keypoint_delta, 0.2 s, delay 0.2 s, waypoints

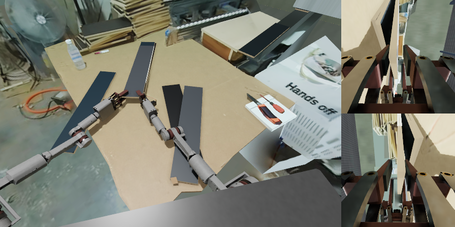R -173 639 647, -49 5 87, 0 100 -6, 20. L -247 639 649, 57 5 82, 1 -100 6, 21. Base. Head -12 52. Camera 696, 0 78 62, 100 0 0

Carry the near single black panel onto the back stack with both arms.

R498491504497518503505542491 L504491505502518503495539491 B500500500 E501499
